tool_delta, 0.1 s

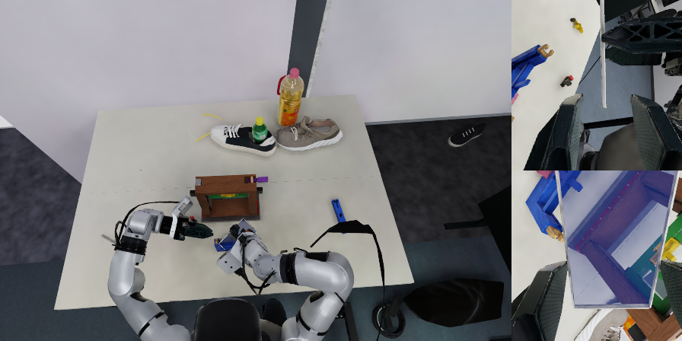R -36 838 237, -23 85 47, -69 -49 54, 60. L -128 821 241, 95 31 -8, 23 -83 -51, 32. Camera 1035, 0 88 47, 100 -1 0

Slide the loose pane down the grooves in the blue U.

R501512497496499496459 L500500500500500500499
